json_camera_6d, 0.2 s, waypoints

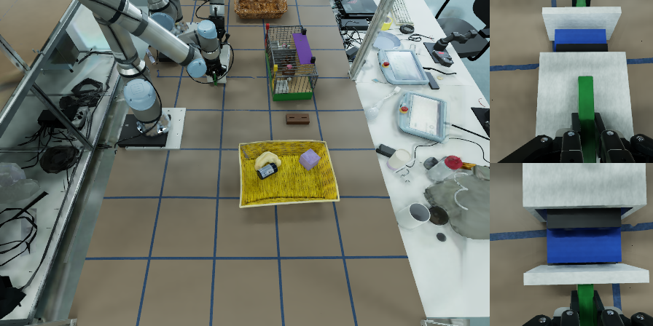R -155 -447 1320, 1 34 94, 100 5 -2, 15. L -145 -615 1375, -3 85 53, -100 -5 3, 15. Camera 979, 0 -50 -87
{"right": {"position": [-0.155, -0.447, 1.320], "rotation": [0.056, -0.941, 0.335, 0.998, 0.050, -0.025], "gripper": 0.015}, "left": {"position": [-0.145, -0.615, 1.375], "rotation": [-0.050, 0.527, -0.848, -0.998, -0.052, 0.026], "gripper": 0.015}}

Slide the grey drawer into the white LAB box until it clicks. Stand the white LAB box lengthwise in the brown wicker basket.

{"right": {"position": [-0.152, -0.483, 1.341], "rotation": [0.054, -0.941, 0.334, 0.998, 0.048, -0.027], "gripper": 0.000}, "left": {"position": [-0.146, -0.615, 1.375], "rotation": [-0.050, 0.527, -0.848, -0.998, -0.052, 0.026], "gripper": 0.000}}
